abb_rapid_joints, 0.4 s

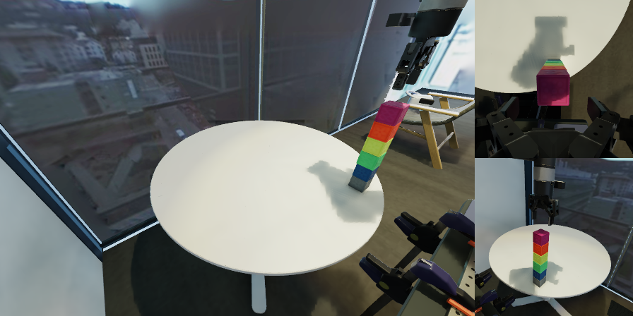R joints -218 -95 105 -100 -90 -38, 437 -170 374, 0 1 -100, 0 -100 -1, 84. Camera 275 490 505, 69 -45 -57, -57 -82 -4
MoveAbsJ [-217.9,-94.6,105.4,-100.4,-89.9,-38.1], vmax, fine, tool0;
g_MoveTo 84.5;

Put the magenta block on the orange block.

MoveAbsJ [-217.9,-95.0,104.4,-99.2,-89.9,-38.1], vmax, fine, tool0;
g_MoveTo 84.7;
